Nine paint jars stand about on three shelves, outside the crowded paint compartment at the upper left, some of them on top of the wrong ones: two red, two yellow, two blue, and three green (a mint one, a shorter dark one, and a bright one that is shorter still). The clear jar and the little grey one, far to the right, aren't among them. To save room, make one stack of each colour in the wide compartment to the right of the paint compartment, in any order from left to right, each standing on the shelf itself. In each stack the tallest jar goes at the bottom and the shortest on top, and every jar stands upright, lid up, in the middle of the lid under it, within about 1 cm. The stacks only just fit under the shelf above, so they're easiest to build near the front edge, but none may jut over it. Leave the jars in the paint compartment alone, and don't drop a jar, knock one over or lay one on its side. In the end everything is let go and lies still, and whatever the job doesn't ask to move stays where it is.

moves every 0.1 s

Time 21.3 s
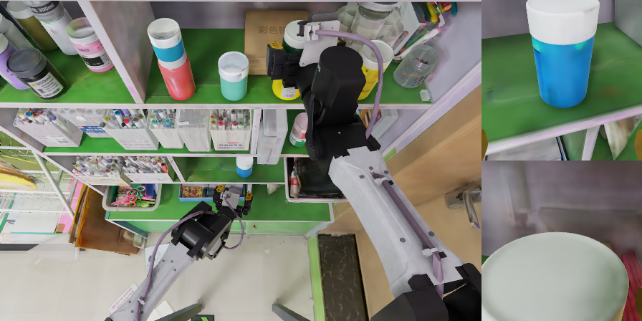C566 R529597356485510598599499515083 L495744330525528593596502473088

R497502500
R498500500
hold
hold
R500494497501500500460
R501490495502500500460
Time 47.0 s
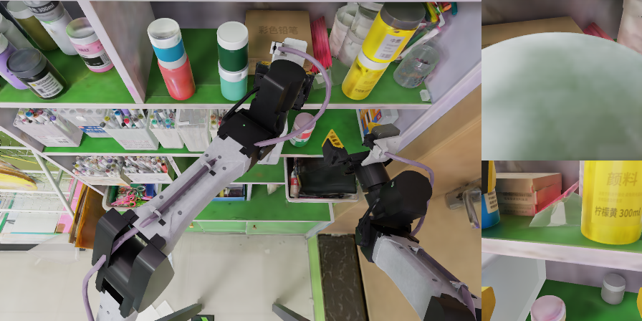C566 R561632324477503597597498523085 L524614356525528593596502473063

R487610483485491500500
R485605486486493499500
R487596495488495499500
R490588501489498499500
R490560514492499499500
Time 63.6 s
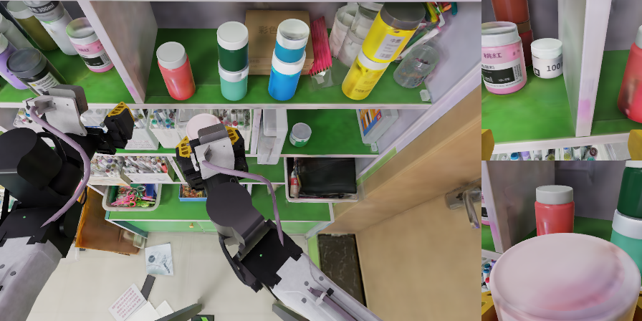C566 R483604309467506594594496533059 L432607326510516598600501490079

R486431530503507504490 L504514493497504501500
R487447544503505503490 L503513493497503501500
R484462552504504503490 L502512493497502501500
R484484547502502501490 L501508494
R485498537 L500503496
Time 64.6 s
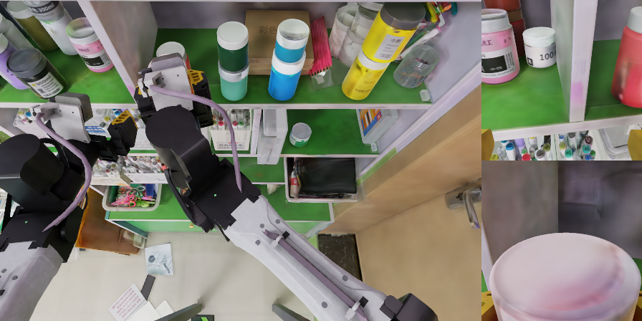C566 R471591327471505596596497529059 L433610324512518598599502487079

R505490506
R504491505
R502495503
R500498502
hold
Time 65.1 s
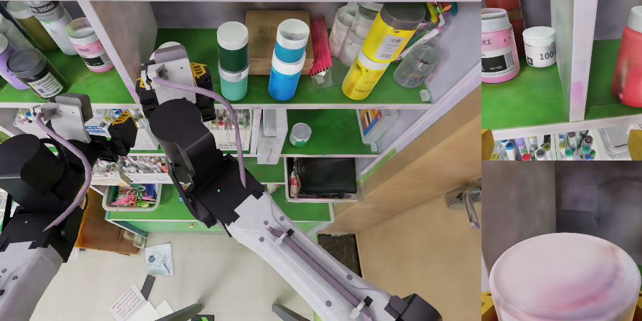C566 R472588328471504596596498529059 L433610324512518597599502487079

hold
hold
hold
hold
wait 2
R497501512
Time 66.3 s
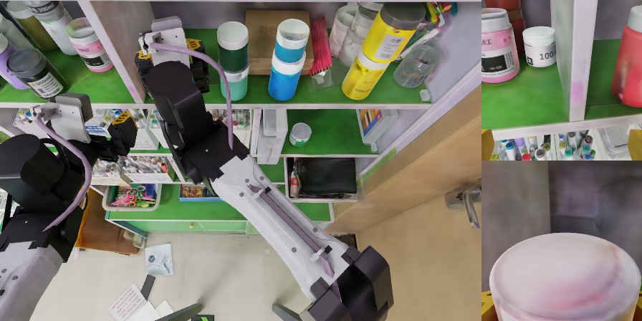C566 R468590345473504596596498527059 L433610324512518597599502487079

R489505526
R491507519502498500490
R493512513
R494515511
R496511507
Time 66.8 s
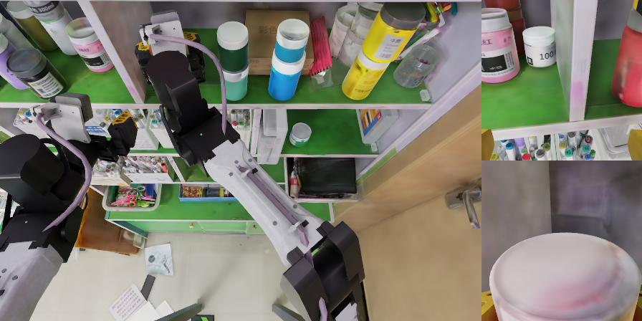C566 R466594353472503596596498528059 L433610324512518597599502487079

R498505503
hold
hold
hold
hold
R499502500
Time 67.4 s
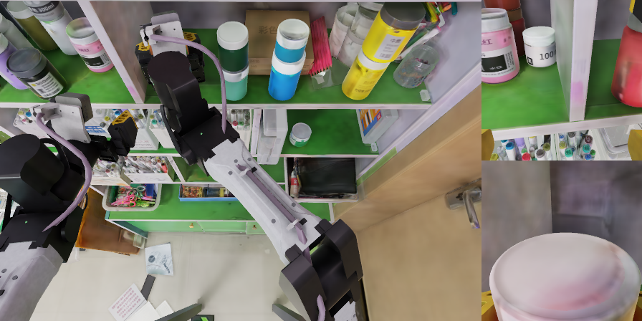C566 R465594353471502596596498529059 L433610324512518597599502487079

R499502500
R499502500
R499502500
hold
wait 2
R500501500499500500526
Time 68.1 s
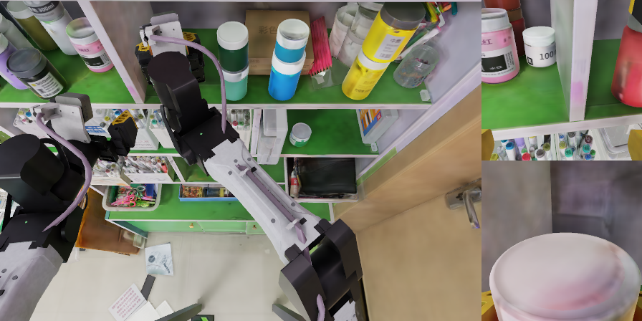C566 R465594353471502596596498529061 L433610324512518597599502487079

R500501500499500500526
R500501500499500500521
R500503500
R500503500
R500503500
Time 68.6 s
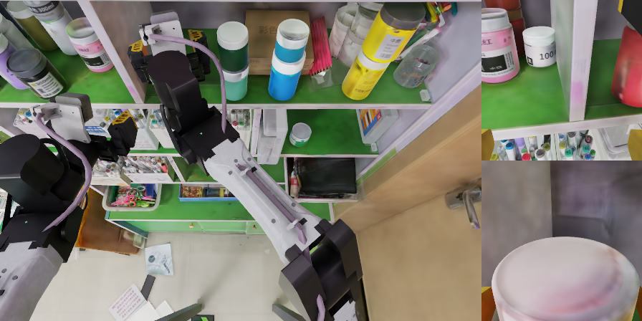C566 R465594353471502596596498529083 L433610324512518597599502487079

R501492490501501501500
R503480480504501503500
R504481472503501503500
R508482466502502502500
R510480460503502502500
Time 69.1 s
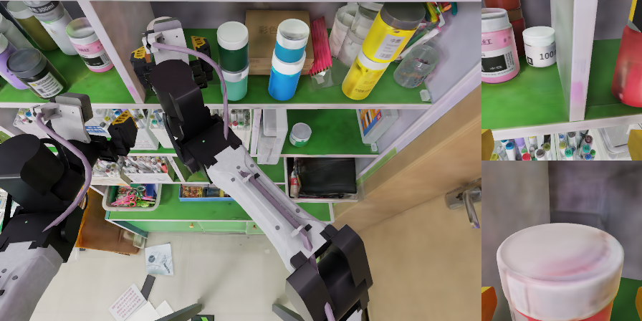C566 R467594349472502596596498528083 L433610324512518597599502487079

R512483458502502502500
R525497464
R536508471
R544526474499501500500
R547538475497500499500
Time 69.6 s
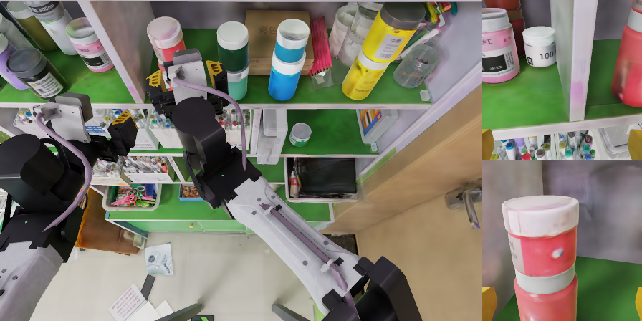C566 R477599337473501596596498527083 L433610324512518597599502487079

R556547478496501499500
R558550478496501499500
R564550478495502500500
R569549478495502500500
R573548477495502501500
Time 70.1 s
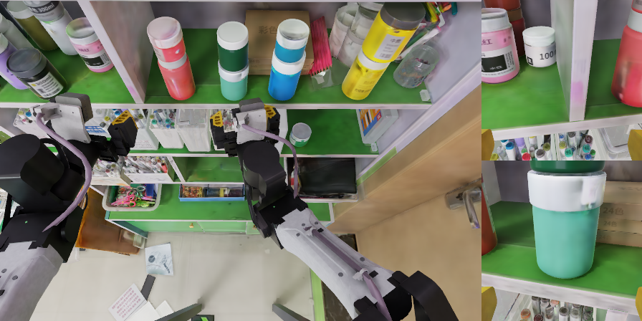C566 R504623331479508597598497521083 L433610324512518597599502487079

R574548476495502501500
R572561478492501501500
R569573480490501500500
R559579483489499500500
R549588484487497500500
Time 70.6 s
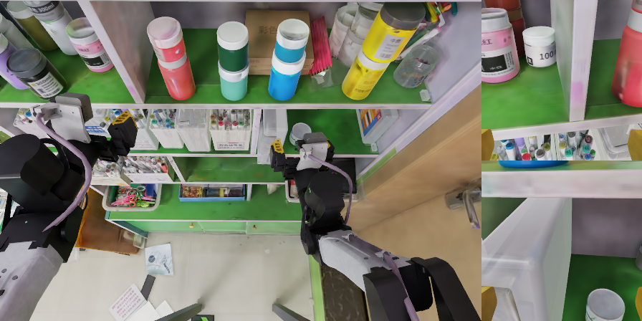C566 R535643326487513598599499513083 L433610324512518597599502487079

R540587491488496500500
R535579497490496500500
R525570500492496499500
R517560504495495498500
R506540507498495497500
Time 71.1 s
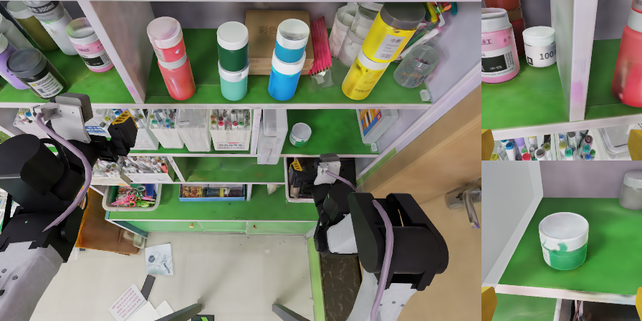C566 R552675327487525596599501513083 L433610324512518597599502487079

R499529506499497497500
R496513503500497497500
R497506500
R496502497
R497502496
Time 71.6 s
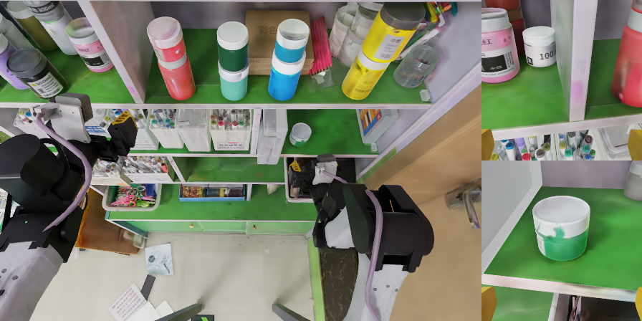C566 R552682329486526596599499515083 L433610324512518597599502487079

R497502496
R497502496
R498502496
R498502496
R498502496
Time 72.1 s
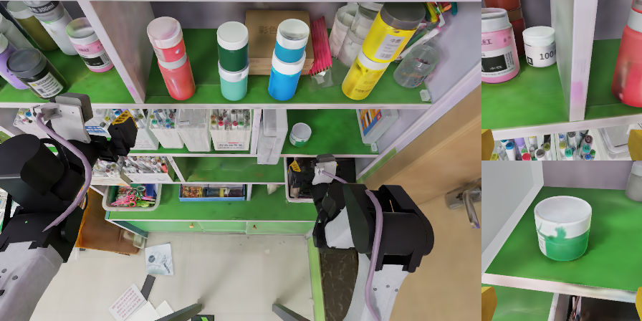C566 R552682329485526596599498516083 L433610324512518597599502487080

R499503496
R499502498
hold
hold
R500503511501499501500
R501505523503497501500
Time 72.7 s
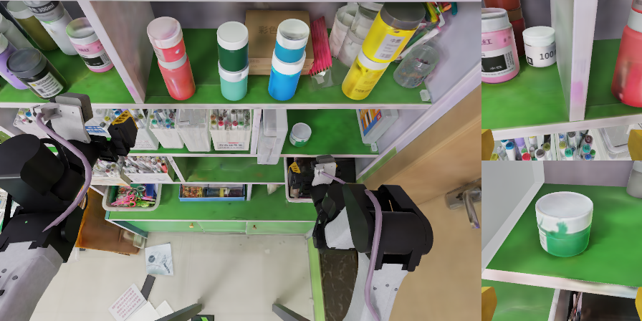C566 R552683330484526595599498517083 L433610324512518597599502487080

R498503539508493502500
R496500547511491502500
R490500549511490503500
R483501548510489503500
R486499543507492502500
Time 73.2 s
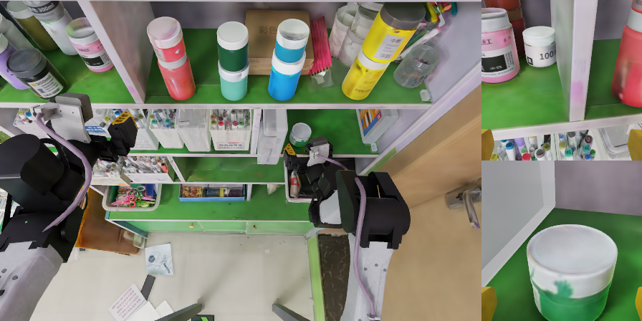C566 R549685347474513596596498526083 L433610324512518597599502487080

R491498537503496502500
R496496523
R497494513
R497498506
R497499505
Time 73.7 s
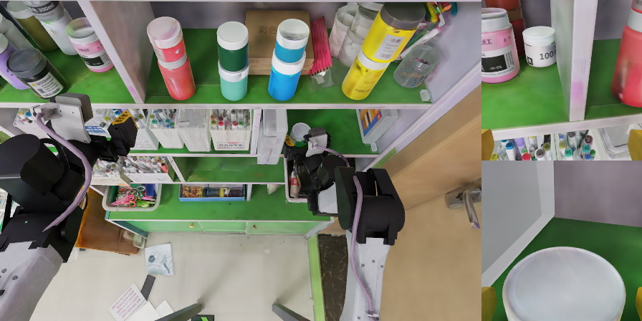C566 R548685355472511595596497529083 L433610324512518597599502487080

R497499505
R497499505
R497499504
R497500502
R498501501
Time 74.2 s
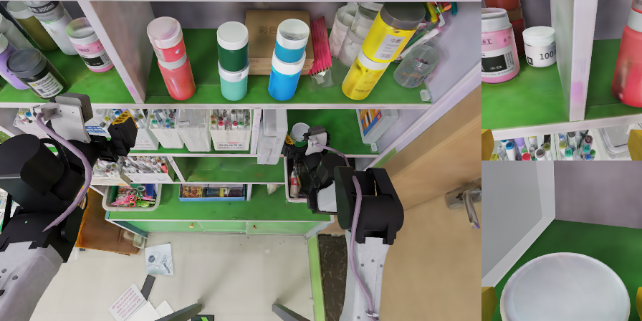C566 R547685356471510595596498529083 L433610324512518597599502487080

hold
hold
hold
hold
R500494501501500500460
R500488502503500500460
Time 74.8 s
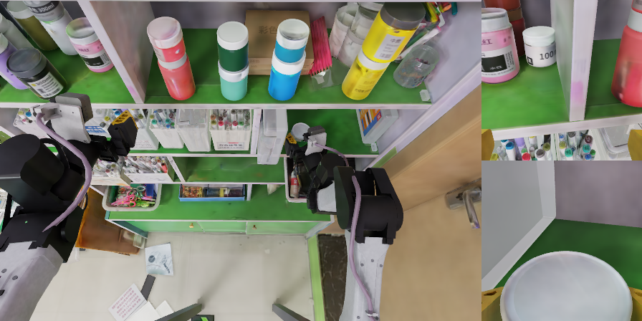C566 R547685356471511595596499529061 L433610324512518597599502487080

R500488501502500500460
R500489501502500500460
R500489501502500500460
R500489501502500500460
R500489501
R500489501
R503487497
R505484492500501499490
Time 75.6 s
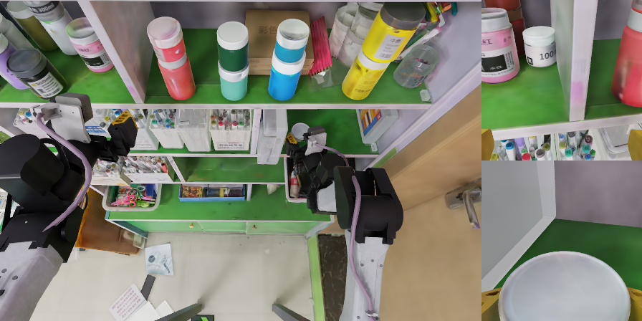C566 R547685356471511595596499529060 L433610324512518597599502487080

R511481485501502499490
R518477482503503499490
R518478478504502499490
R520478474504503499490
R513470470504505499490
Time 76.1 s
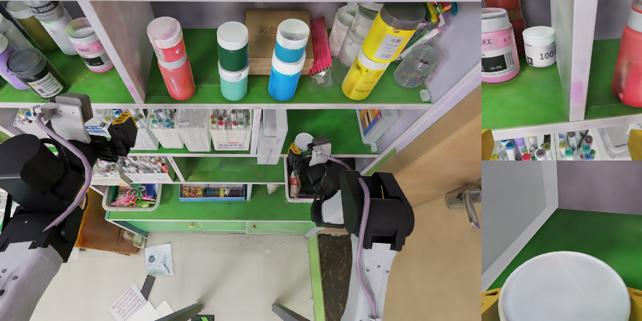C566 R549685346472514595596500528060 L433610324512519597599502487080

R504463467504506498490
R496448462505506498490
R493438458506507499490
R486432453506507499490
R485432451505508499490
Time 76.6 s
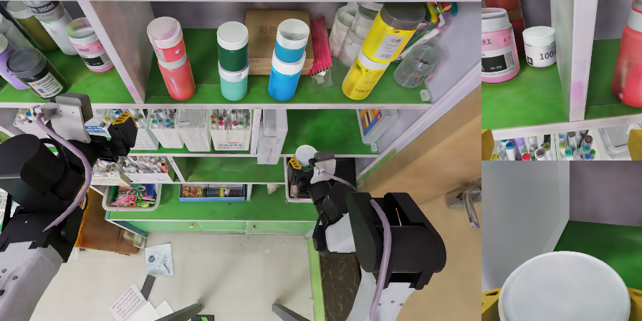C566 R545669328475514596597499525060 L433610324512519597599502487080

R484431455504510500490
R484429460505511500490
R476412474509513501490
R469398484512515503490
R468396492512517504490
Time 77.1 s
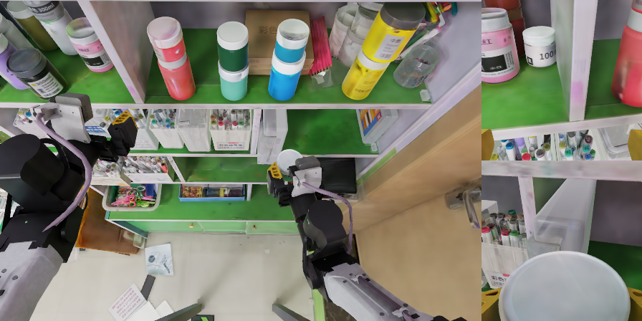C566 R529643311479517596597497522060 L433610324512519597599502487080

R472394497512519505490
R475409501507520503490
R473421503504520502490
R475420503504519502490
R476417503505518503490
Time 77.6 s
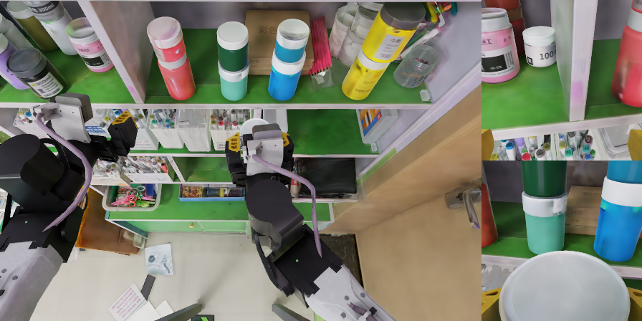C566 R507606310491513599599494510060 L433610324512519597599502487080

R484418507505515503490
R491418511504513504490
R498427524503511504490
R500434534503508505490
R494460533502503504490
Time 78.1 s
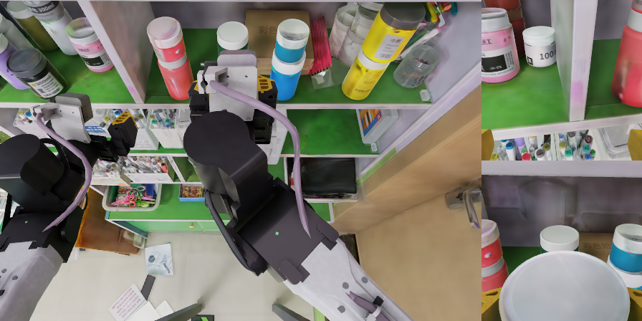C566 R498577317499511599600496501060 L433610324512519597599502487080

R491482530502499502490
R494496519
R498498512
R503493508
R506490506502502501490
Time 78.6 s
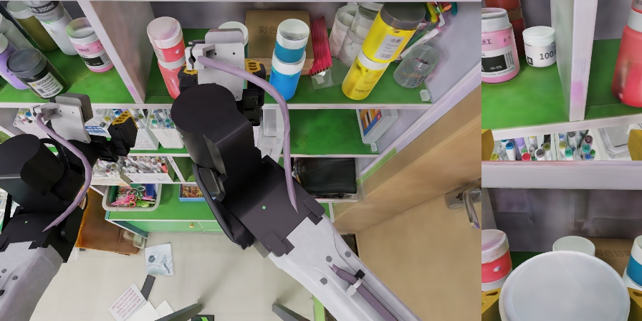C566 R495577321496512599600497504060 L433610324512519597599502487080

R507490506502503501490
R507492506502503501490
R507495505
R505498504
R503498502
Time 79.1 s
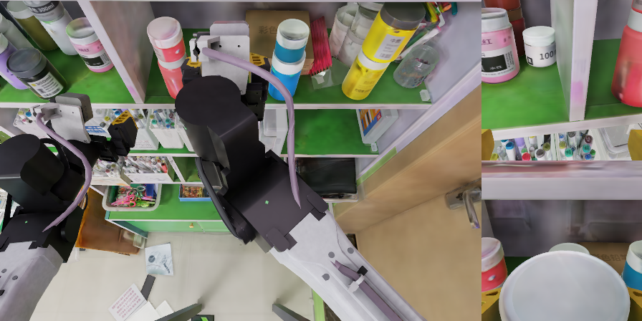C566 R496575323498511599600498503060 L433610324512519597599502487080

R501498501
R501498500
R501498500
hold
hold
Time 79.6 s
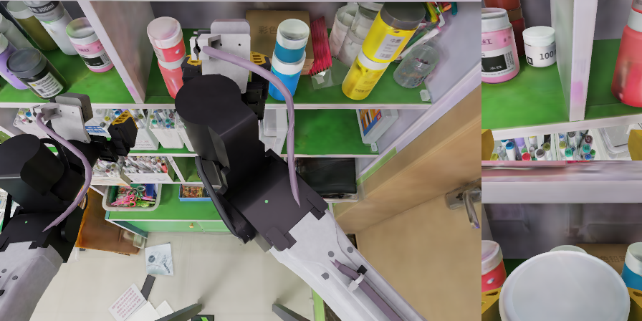C566 R496575323498510599600498502060 L433610324512519597599502487080

hold
hold
R500500509
R500500517
R500501523
R498503524
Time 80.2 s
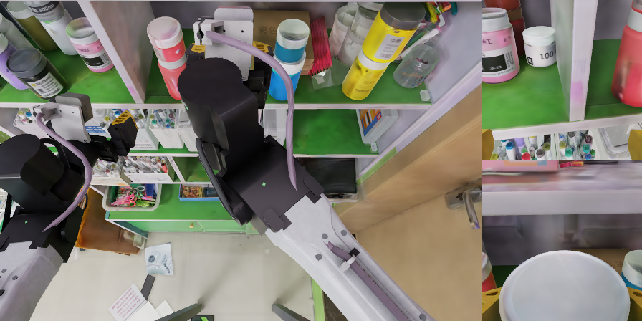C566 R498574329502509600600498498060 L433610324512519597599502487080

R496502515499497500490
R496502506499496500490
R496500500500496500490
R496500499500497500490
R497500499
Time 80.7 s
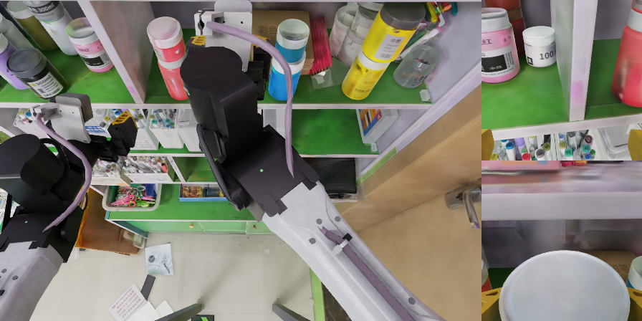C566 R497575332501510600600498500060 L433610324512519597599502487080

R498501499
R498500499
hold
hold
hold
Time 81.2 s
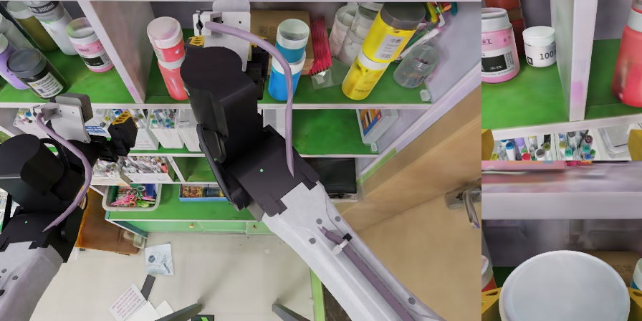C566 R496575332499510600600498502060 L433610324512519597599502487080

hold
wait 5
R501500509
R501500518
R500500530
R497502538
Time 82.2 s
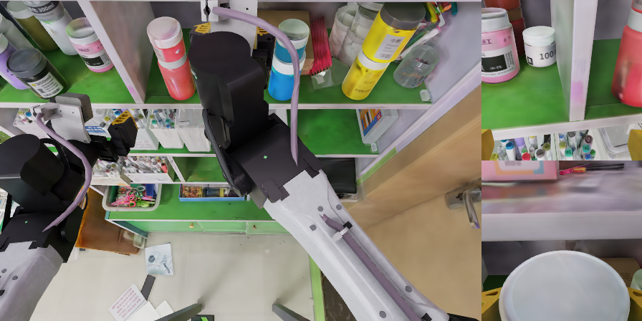C566 R498573337500508600600499500060 L433610324512519597599502487080

R494508538
R493511534
R493510527
R493508522500498500490
R494509518
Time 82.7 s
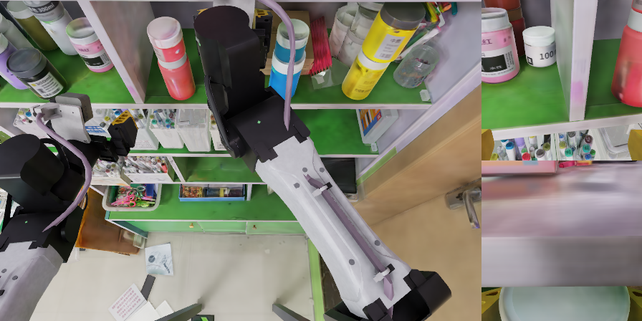C566 R498576348500510600600498500060 L433610324512519597599502487080

R494512517
R494510513
R495507509
R495503506
R496501505
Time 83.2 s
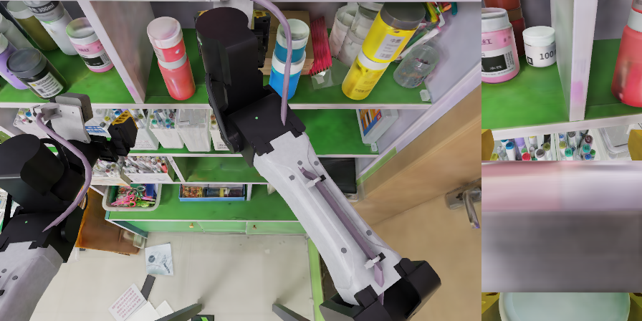C566 R498579351499510599600498501060 L433610324512519597599502487080

R496501505
R496501505
R497502504
R498503503
R499501502
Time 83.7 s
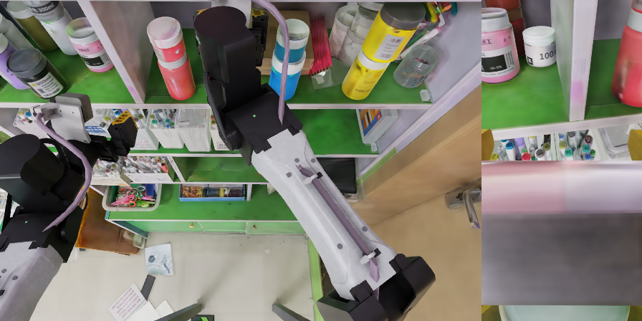C566 R497579352499510600600499501060 L433610324512519597599502487080

hold
hold
hold
hold
R500500500499500499524
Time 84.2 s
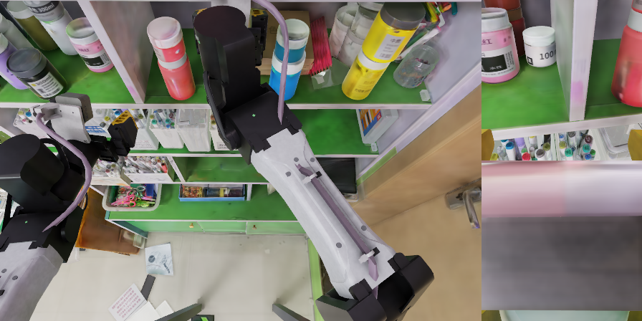C566 R497579352499509600600499502061 L433610324512519597599502487080

R500500499499500499524
R500501499499500499520
R500506500
R500507500
R500506500
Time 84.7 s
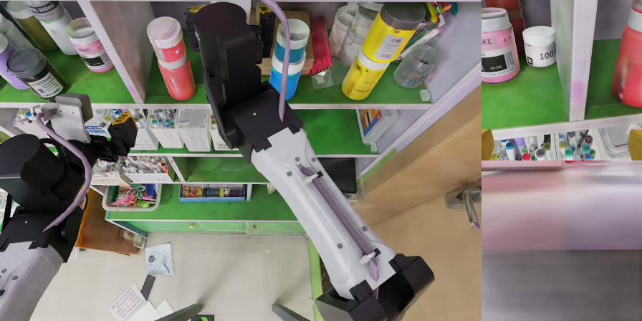C566 R497577352499509600600499502083 L433610324512519597599502487080

R500495488501501501500
R500484477504501502500
R499484470504501502500
R501479464504502502500
R500479458504501502500
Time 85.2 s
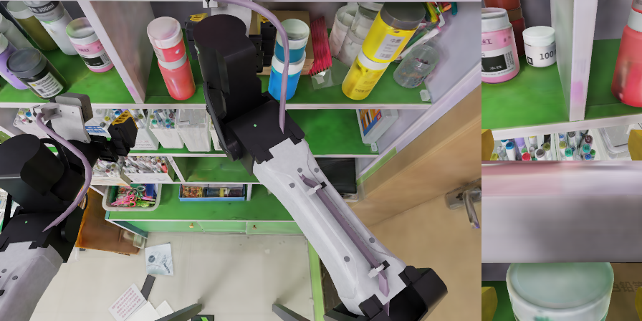C566 R497578347500509600600498501083 L433610324512519597599502487080

R500484457503501502500
R502495454501502502500
R502502452
R502515445499501502500
R502525440498501502500
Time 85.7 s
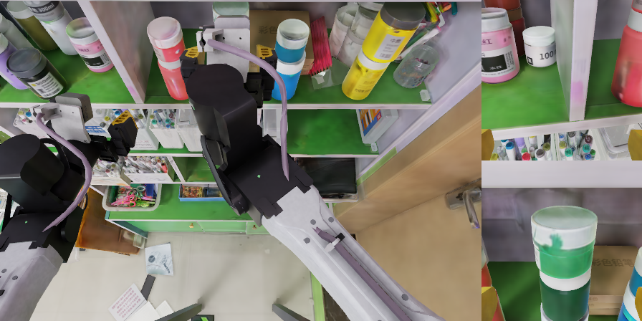C566 R497580332499509600600497501083 L433610324512519597599502487080

R502540439496501503500
R502551441496502503500
R503557447495502503500
R503558452495502502500
R504545463497502503500
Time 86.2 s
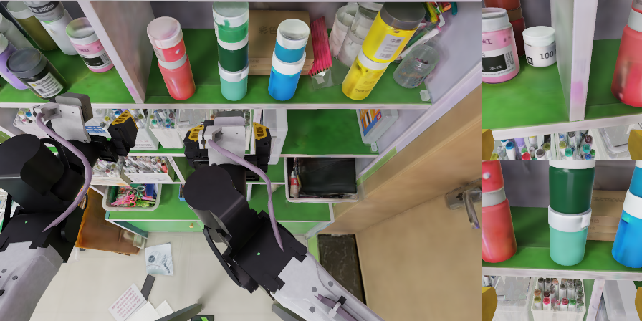C566 R496605309497518598600494504083 L433610324512519597599502487080

R504532470498503503500
R504514481500503504500
R504502487502502504500
R504495491502502504500
R504496491502502503500
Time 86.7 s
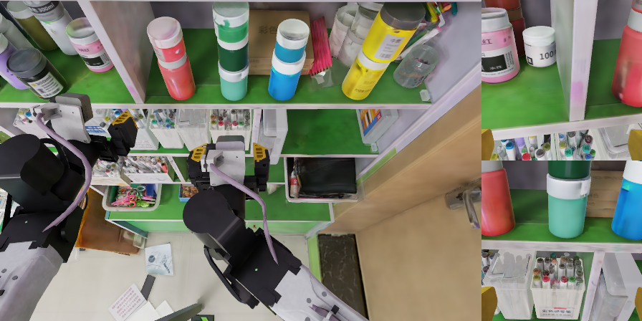C566 R496612305499520598600495502083 L433610324512519597599502487080

R503496492502501503500
R503496492501501503500
R502497494
R501498496
R501502498
